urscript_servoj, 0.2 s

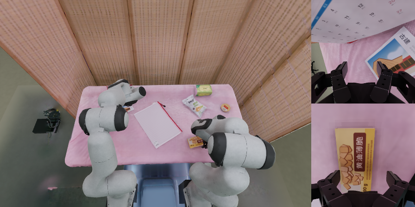R joints -45 1 35 -163 22 156 -3, 325 -298 55, -8 18 -98, -95 -30 2, 85. L joints 7 32 -10 -112 68 132 -83, 631 326 81, 19 61 -77, -23 -73 -64, 57. Camera -92 34 1256, 52 0 -85, 2 -100 1
servoj([-0.7864, 0.0125, 0.6113, -2.8428, 0.3892, 2.7178, -0.0601]) # right
rq_move(0) # right
servoj([0.1262, 0.5598, -0.1774, -1.9592, 1.1908, 2.3085, -1.4422]) # left
rq_move(85) # left

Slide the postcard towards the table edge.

servoj([-0.7900, 0.0545, 0.6049, -2.8043, 0.3722, 2.7175, -0.0733]) # right
rq_move(1) # right
